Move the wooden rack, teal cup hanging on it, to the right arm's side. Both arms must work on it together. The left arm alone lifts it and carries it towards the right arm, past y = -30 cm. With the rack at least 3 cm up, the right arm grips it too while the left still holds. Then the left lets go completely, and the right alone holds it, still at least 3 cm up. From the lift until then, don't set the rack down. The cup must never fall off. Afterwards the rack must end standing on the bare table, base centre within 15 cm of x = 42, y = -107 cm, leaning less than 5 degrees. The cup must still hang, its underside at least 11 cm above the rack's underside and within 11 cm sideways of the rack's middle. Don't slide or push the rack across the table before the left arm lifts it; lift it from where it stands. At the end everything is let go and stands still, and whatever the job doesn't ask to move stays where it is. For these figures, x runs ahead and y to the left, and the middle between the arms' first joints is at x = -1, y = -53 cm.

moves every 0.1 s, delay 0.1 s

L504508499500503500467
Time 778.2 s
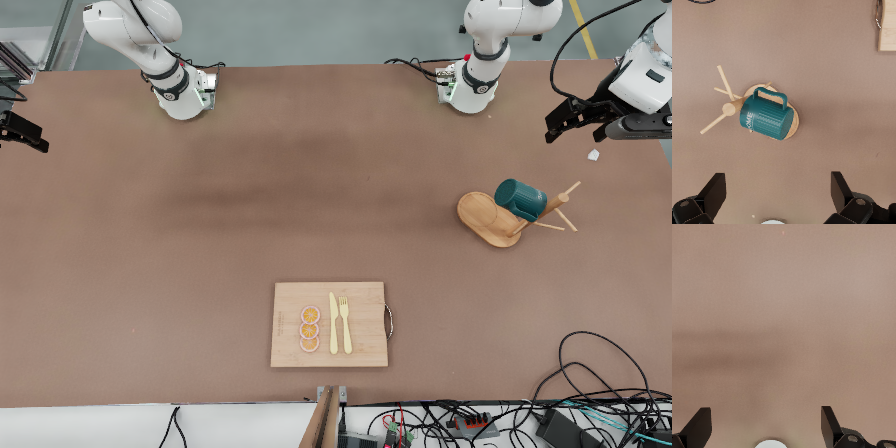C570 R352640338499600509400499499090e358591448 L612642341497600503400497498090e622591456

L508517497500505500467
L515529495499510500467
L521538493499514499483
L524541493499515499500
L526541493498517499500
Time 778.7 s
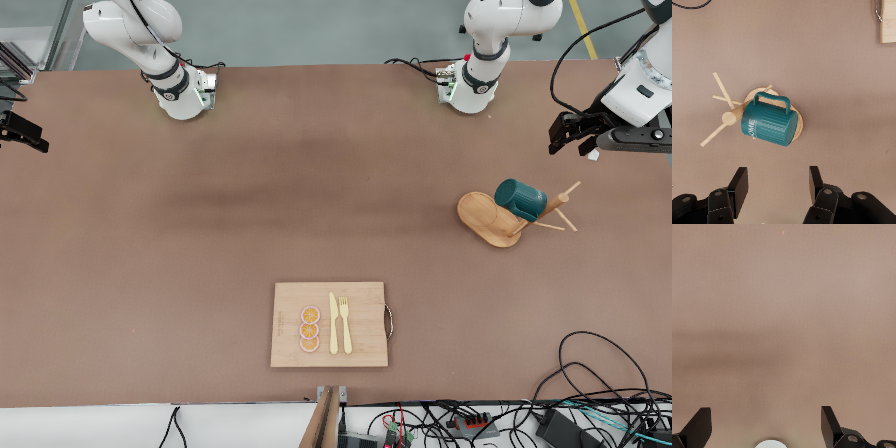C570 R352640338499600509400499499090e358591448 L615650339497600503400497508057e622591456

L527541493498518498500
L526536494498517498500
L527536494498518498500
L528534493498518498500
L528533492498517498500
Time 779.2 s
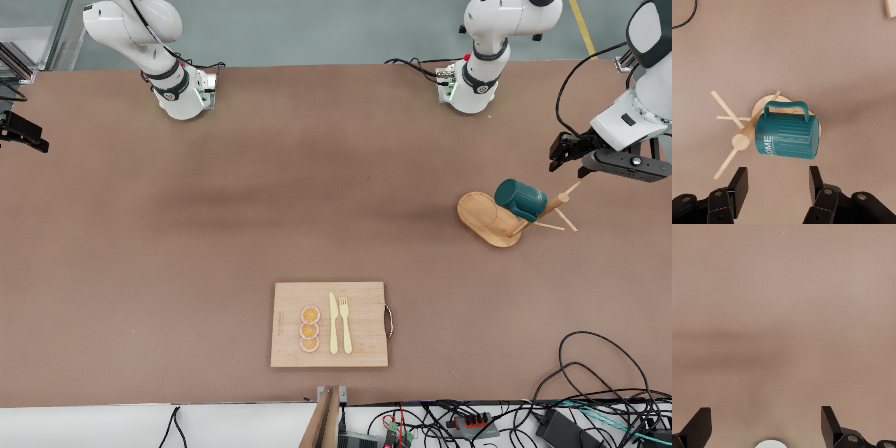C570 R352640338499600509400499499090e358591448 L624665336497600502404497529057e623591455

L522524494499512498500
L519519495499509498500
L518515495499508498500
L517513494498507498500
L517511495498506498500
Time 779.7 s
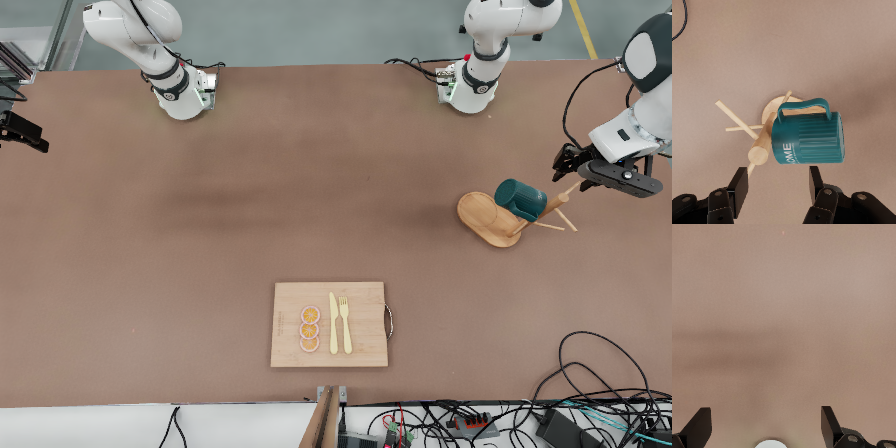C570 R352640338499600509400499499090e358591448 L631674334498600502409497542057e624591452

L515510496499505498500
L513508497499504498500
L512507496499504498500
L512507496499504498500
L512507496499504498500
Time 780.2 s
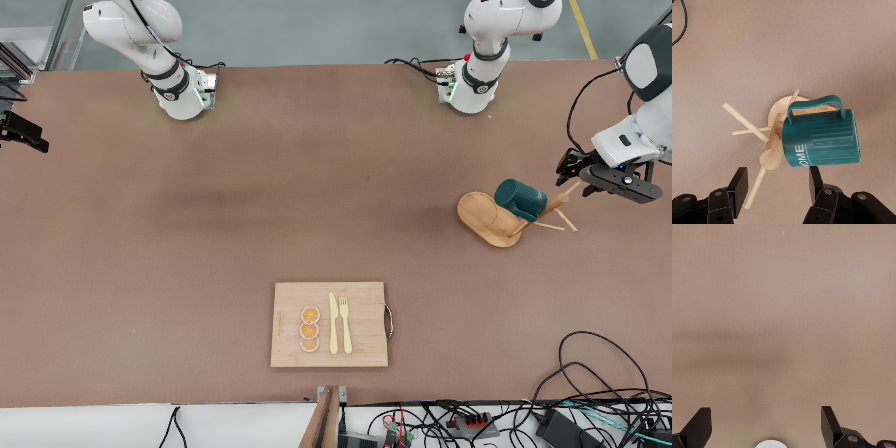C570 R352640338499600509400499499090e358591448 L634678333498600501411498546057e625592451

L511507497499503498500
L509505498499503498500
L507503499
L506501499
L506500499
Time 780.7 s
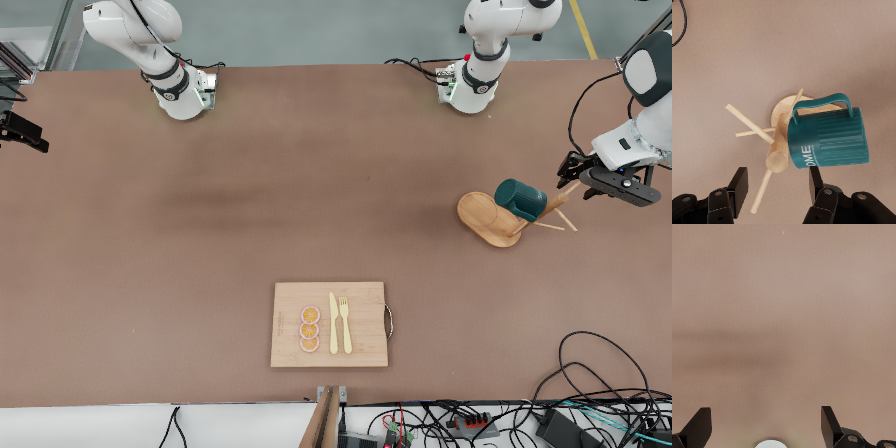C570 R352640338499600509400499499090e358591448 L636680333498600501412498548057e625592450

L506500499
L505500499
L503500500
hold
hold
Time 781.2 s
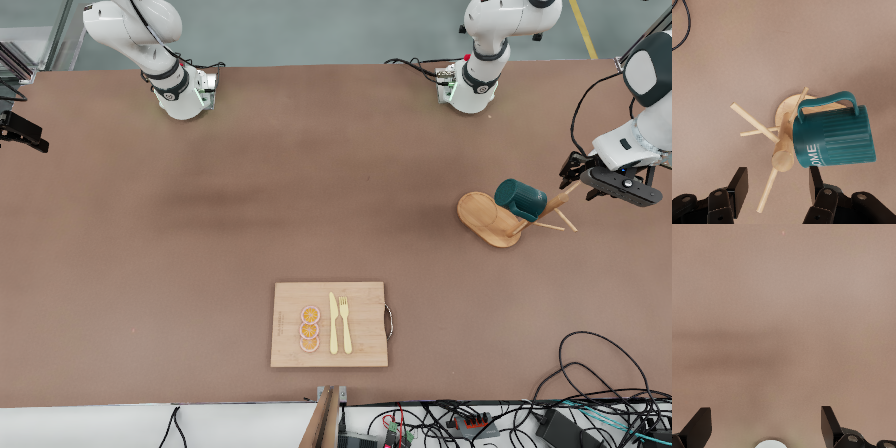C570 R352640338499600509400499499090e358591448 L637680332500600500413500549057e625592450

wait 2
L499508500
L498517500
L498529500
L498538500
L498536500
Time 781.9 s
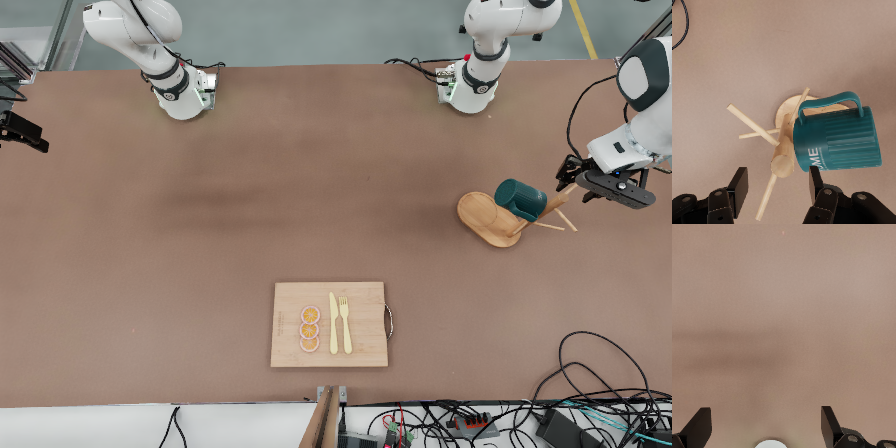C570 R352640338499600509400499499090e358591448 L637685332500600500413500549057e625592450

L498532499
L498521499
L499514498
L499506498
L499503498
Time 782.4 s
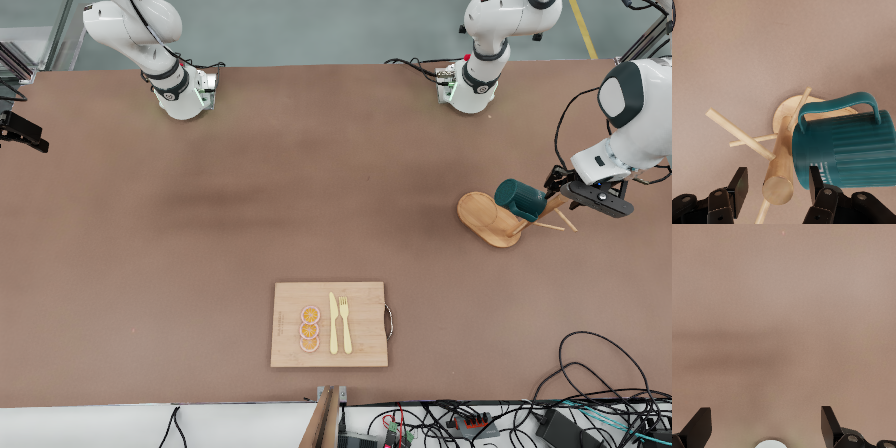C570 R352640338499600509400499499090e358591448 L637694333500600500413500549057e625592447

L499501498500499500460
L499501498500499500460
L499501499500499500460
L499501499500499500460
L499501499500499500475
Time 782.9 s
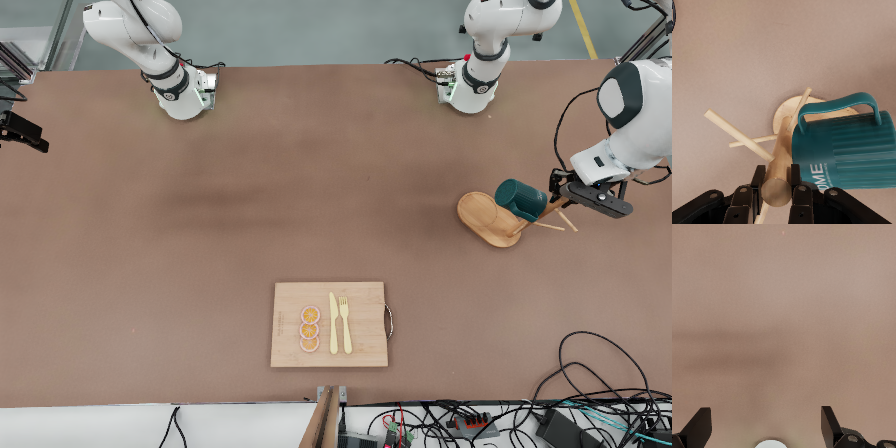C570 R352640338499600509400499499090e358591448 L637695332500600500413500549025e625592447

L499501499500499500475
L499501499500499500475
hold
hold
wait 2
L499497499
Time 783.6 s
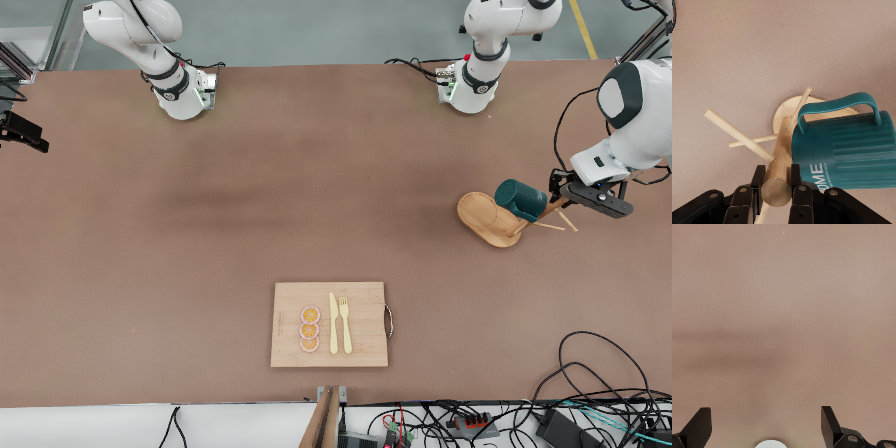C570 R352640338499600509400499499090e358591448 L637695332500600500413500549025e625592447

L499494499
L499485499
L499477499
L496467500
L493458500
L490456502
L489457504
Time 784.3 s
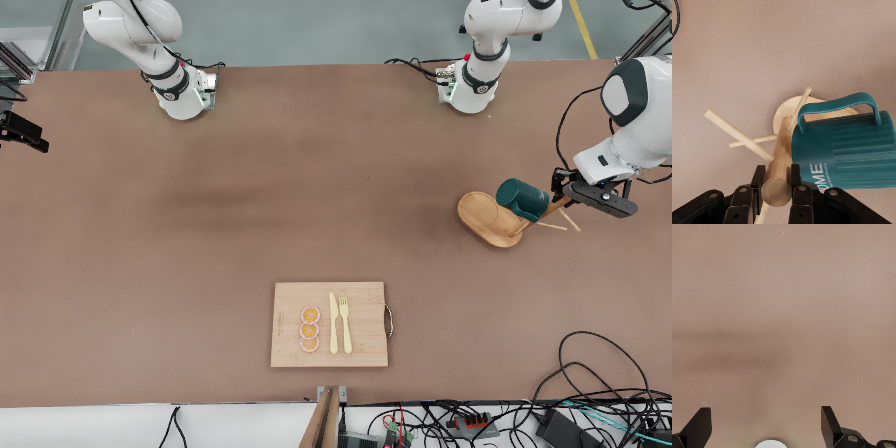C570 R352640338499600509400499499090e358591448 L637692332500600500412500548025e625592447

L491465506
L494472508
L496477508
L497479509
L498482507
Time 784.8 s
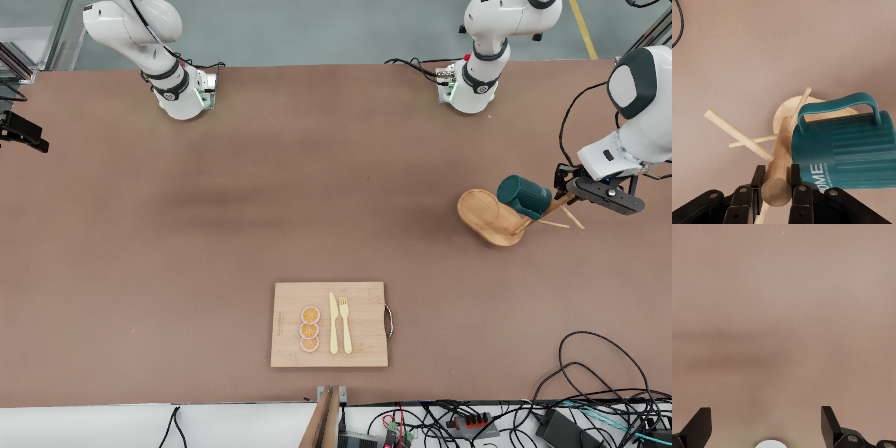C570 R352640338499600509400499499090e358591448 L634685331500600500412500548025e625592448

L498487505
L499493503
hold
L500504499
L501505499
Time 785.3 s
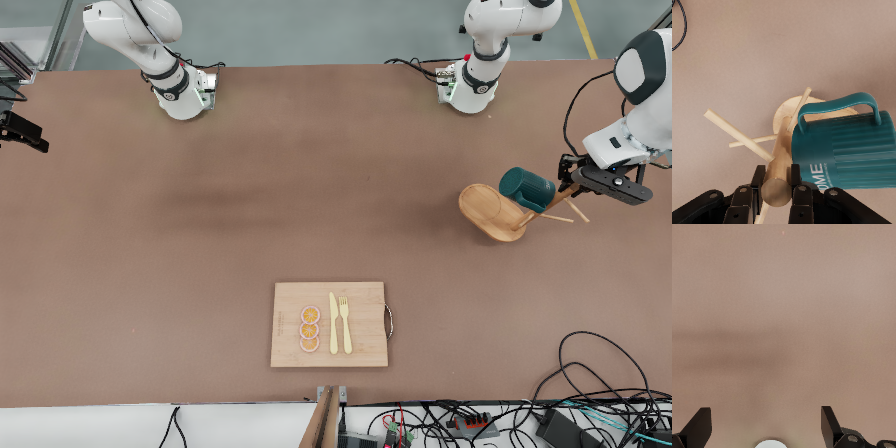C570 R352640338499600509400499499090e358591448 L634680333500600500413500548025e624592451

L501505499
L501505498
L500504498
L500503497
L500502496
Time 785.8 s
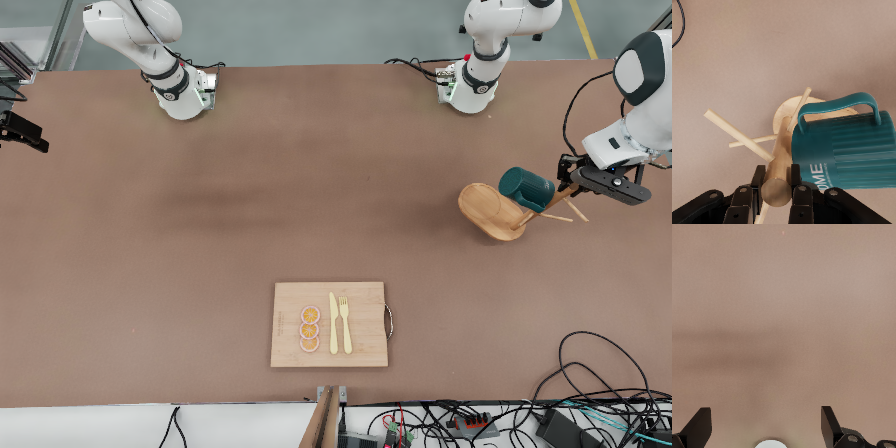C570 R352640338499600509400499499090e358591448 L634681333500600500412500548025e624592451

L500501496
L500501496
L500501496
L500500497
L500499498
hold
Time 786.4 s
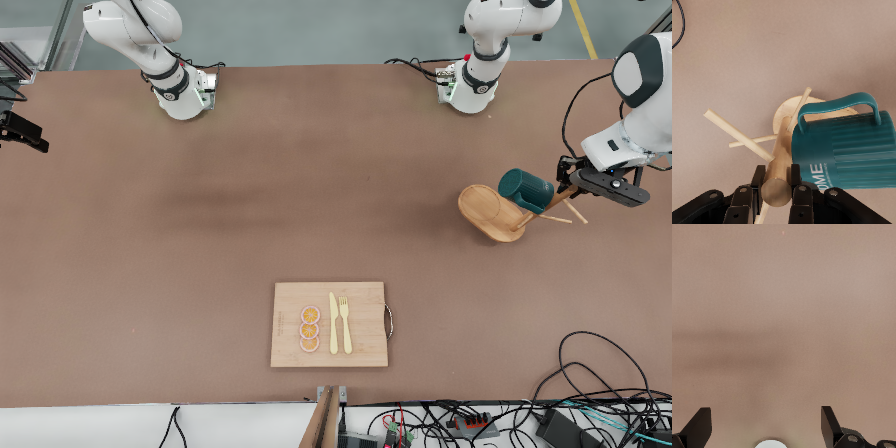C570 R352640338499600509400499499090e358591448 L634682333500600500412500548025e625592451

hold
hold
hold
hold
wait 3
R509506500499498498472 L495500501501501500490
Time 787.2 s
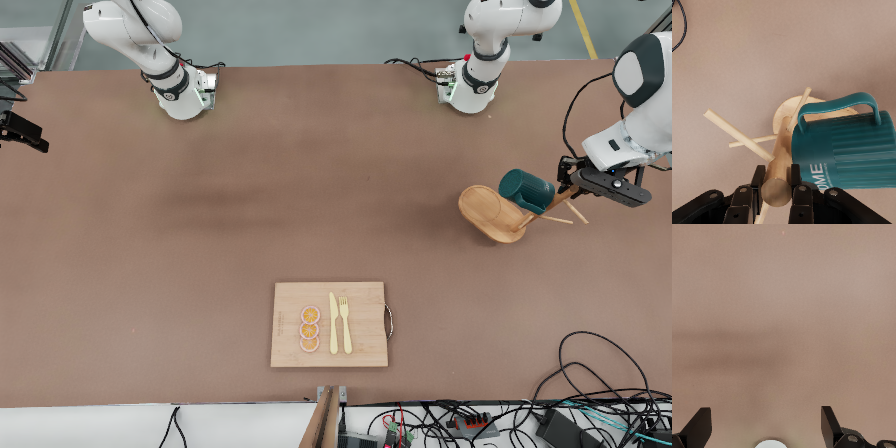C570 R352640338499600509400499499090e358591448 L634681332500600500412500548025e625592451

R518512500497496497472 L490499502
R530519500495493494473 L482498503501503500490
R539524503493491492490 L475497505501505500490
R544526507492490491500 L468496506501506500490
R546525511491489490500 L464494508501507500490
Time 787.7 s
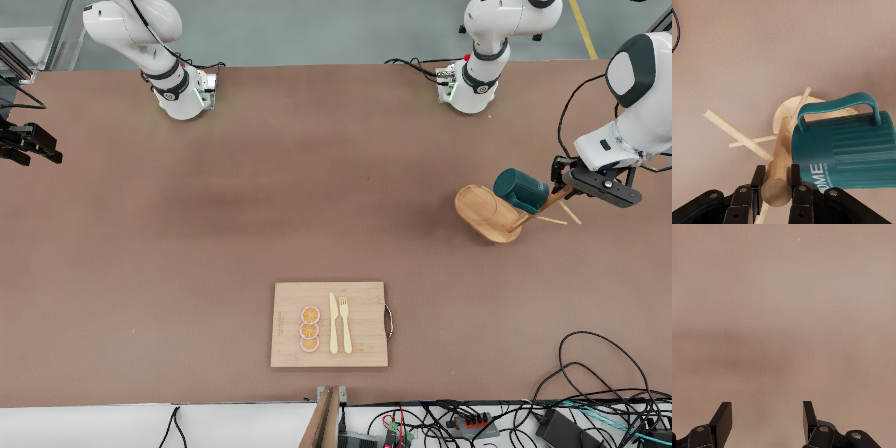C570 R357645335502600506400502494062e359591449 L630681332500600500414500551025e624592451

R544524513491489489500 L464493509501507500490
R544524514490489489500 L465493510500507500490
R543524513490488488500 L465492511500507501490
R543524513490488489500 L467492512500507501490
R543524512490488488500 L466492513500508501490
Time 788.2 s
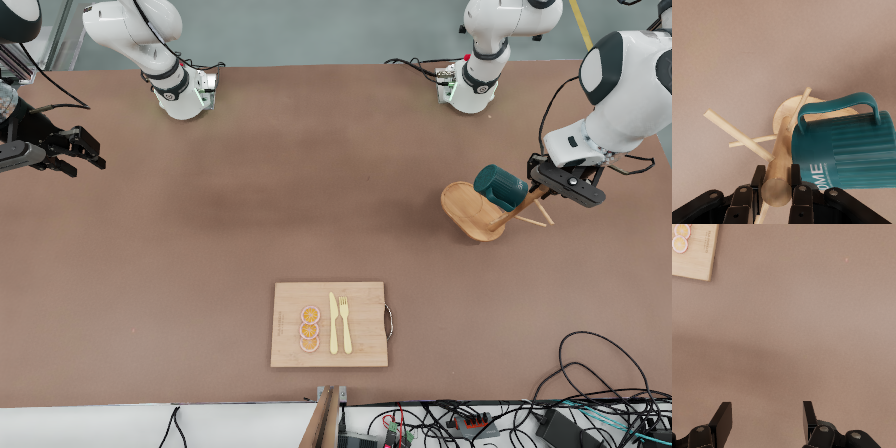C570 R374655336514599497403513479062e359590458 L616681332500600500420500560025e622592451

R544524511489488488500 L464491514500508501490
R542523511490488488500 L465491514500508501490
R542523511489488488500 L464491515500509501490
R542522511489487488500 L464491515500510501490
R539519510490488489500 L467491515500509501490
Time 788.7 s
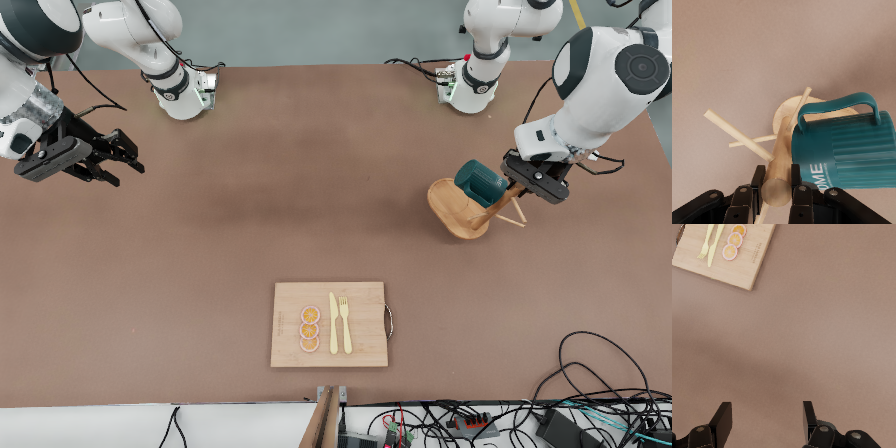C570 R389666337528595490410523462062e359590463 L602680334501600500426501568025e620592451

R539519510489488488500 L466491514500510501490
R540519509489487487500 L465491514501511501490
R536517509489488488500 L469492513501511501490
R536518509489488488500 L467492513501512501490
R537519508489488488500 L465494512501512501490
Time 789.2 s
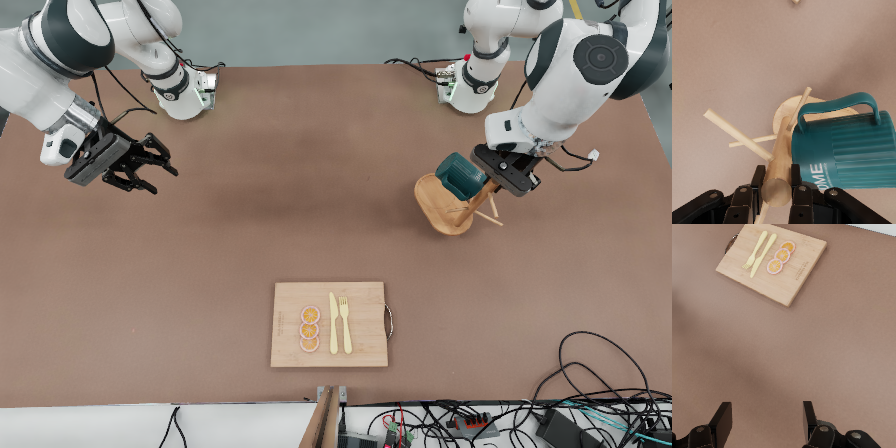C570 R404675338543589485421529445062e358590464 L589678336501600500435501576025e619592451

R533516507490489489500 L468495510501511501490
R534518506490489489500 L465496509501511501490
R537520504490488488500 L463497508501512501490
R533519501491489489500 L467498507501511501490
R535523500490489489500 L465498506502512501490
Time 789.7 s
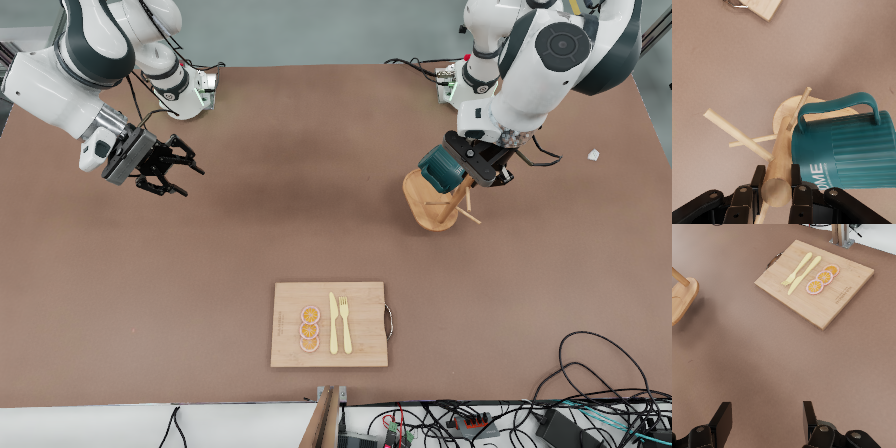C570 R418682341558580483435532431062e358590463 L576676339501600499445502583025e617592451

R537524498490488489500 L464499506502512501490
R533522498490490490500 L468499505502511501490
R535523498490489490500 L466499505502511501490
R537523498490489490500 L464498505501512501490
R534520498491490490500 L467498505501511500490
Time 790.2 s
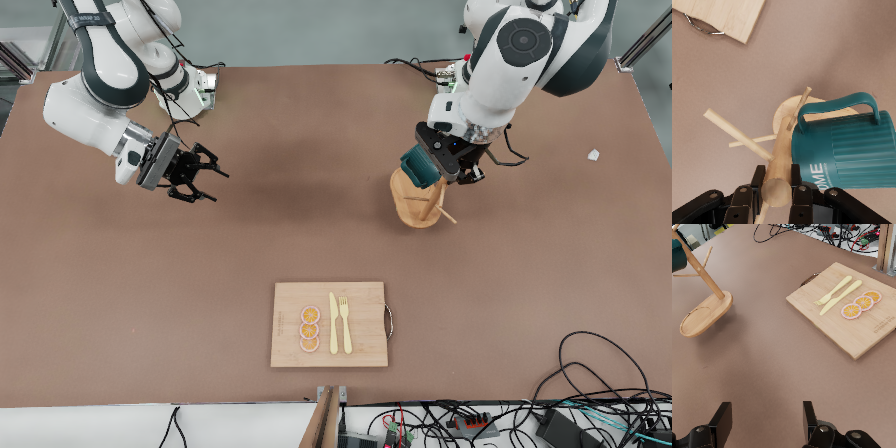C570 R431691342571569484451531418062e360590455 L563676340500600499455501589025e615592449

R536520497491489490500 L466498505501511500490
R539519496490488489500 L466498505501511500490
R538516494490489489500 L469499504501511499490
R540518493490489489500 L469499503501511499490
R543520493490488488500 L468499503501511499490
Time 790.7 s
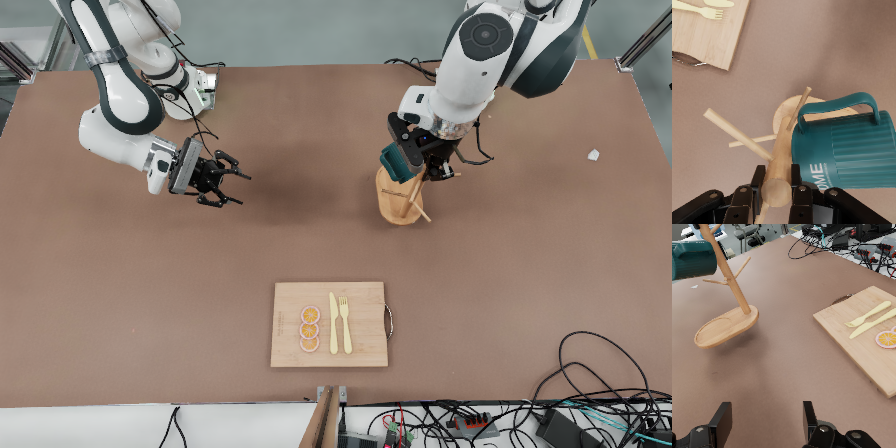C570 R443700344580558488468526409062e366592445 L549675343499600499466500594025e612594445

R542519493491489489500 L470499502501511499490
R544520492491489489500 L469499502500511499490
R546521492490489489500 L468499502500510498490
R547520493490489489500 L469499502500510498490
R548521494491489489500 L467498503501510498490
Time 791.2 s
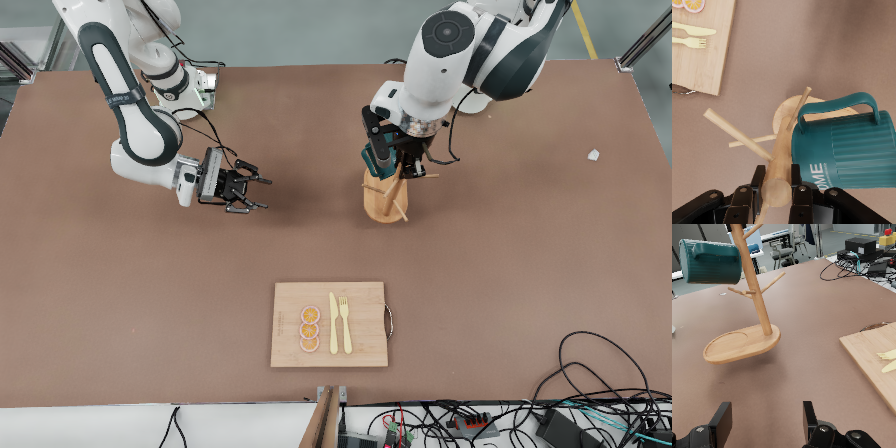C570 R457708345589546496485519403062e373597433 L537675344499600499477500597025e609595441

R549521494491490489500 L467498503501509499490
R548520494491490489500 L467498502500509499490
R549520494491491489500 L467499501500507499490
R548520495491491490500 L467499502500506499490
R546518495492492490500 L469499502501504499490
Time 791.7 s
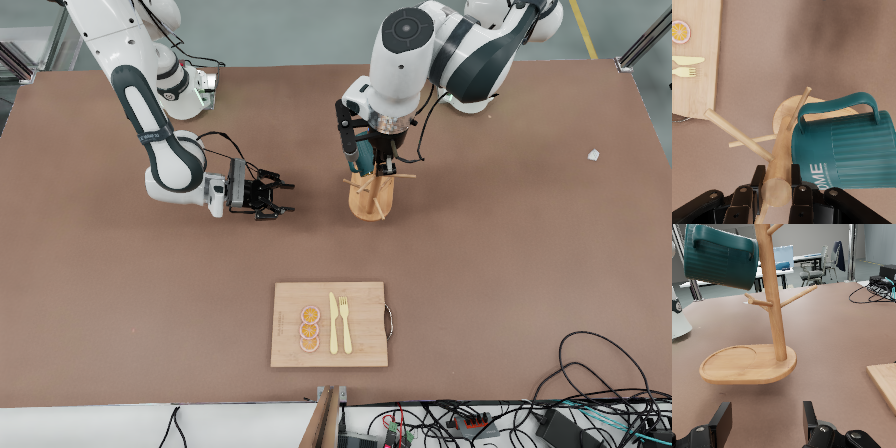C570 R472716346593535505501510401062e381605420 L524675346499600500486500599025e604598436

R536512494494494492500 L477499501
R532509493495496494500 L481498500
R528506493496498495500 L484498499
R526503495497499495500 L485497500
R524502496497499495500 L486497501
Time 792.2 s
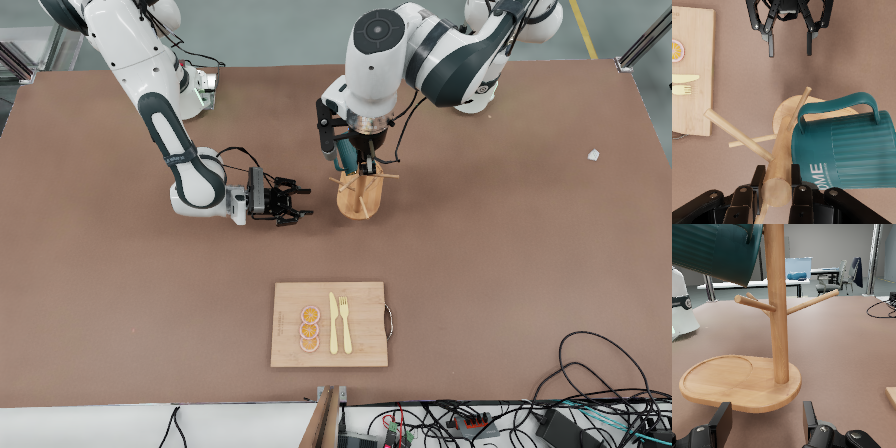C570 R483722346595530510510505401062e387613413 L515675346499600501489499599025e600601432

R521501497498500496500 L488498501
R518501496498500496500 L490498501
R517501496498500496500 L492498501
R516501496498500497500 L493498501
R516501496498500497500 L493498501
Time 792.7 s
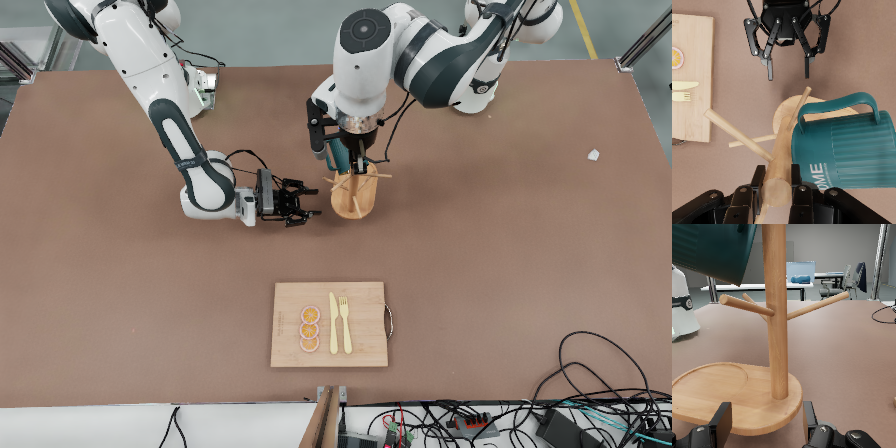C570 R488724347595528512512503401062e390616411 L511675347499600501489499599025e598603429

R515500496498500497500 L494498501
R513499496498501497500 L495498501
R510498495498501497500 L497498501
R508498495499501497500 L499498500
R507497495499501497500 L500498500
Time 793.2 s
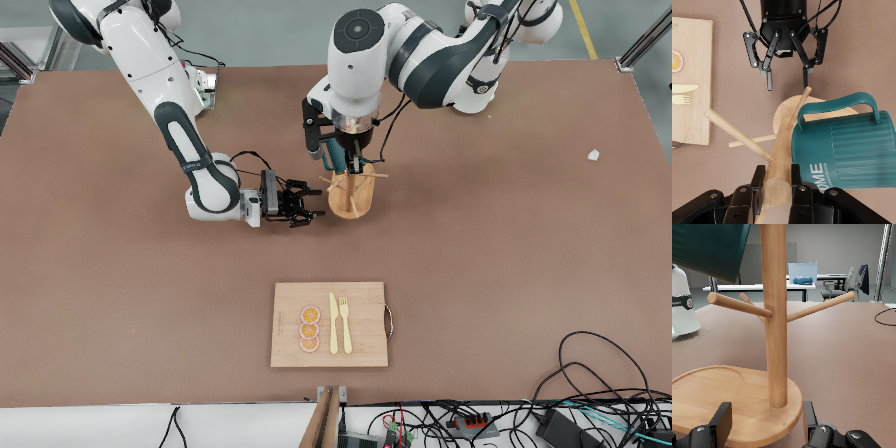C570 R491725347595528513513502401062e391618410 L509675347499600501489499599025e597604429

R507497496499501497500 L500498500
R507497496499501497500 L500498501
R506498497 L500498501
R504499498
R502500499
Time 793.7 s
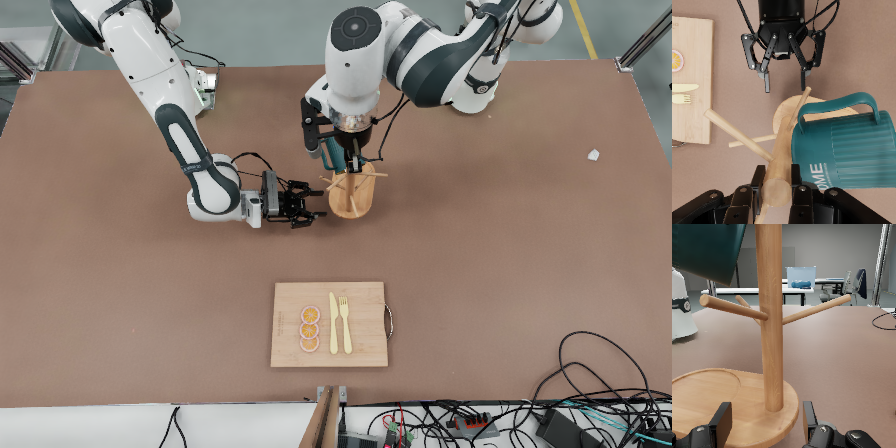C570 R492725346596526512512501401062e391618410 L508675347500600500489500599025e597604428

L502500499
L502500499
L501500499
hold
hold
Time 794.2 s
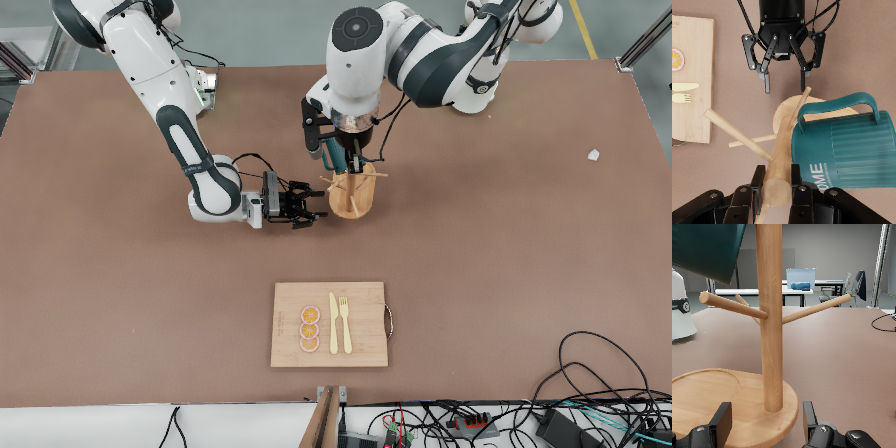C570 R493725346596525512512501401062e391619409 L509675347500600501489500599025e597604428

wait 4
R512500502
R525500504
R534501505
R536504503
R532506501
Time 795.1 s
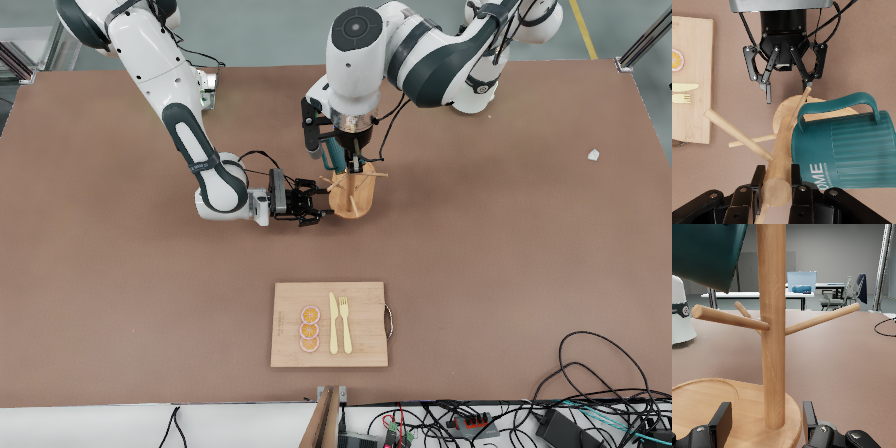C570 R499723348596524512513500401062e393620410 L509675347500600501489499599025e597604428

R525506498
R519506496
R515505495
R513504495501502502500
R512504496501502502500
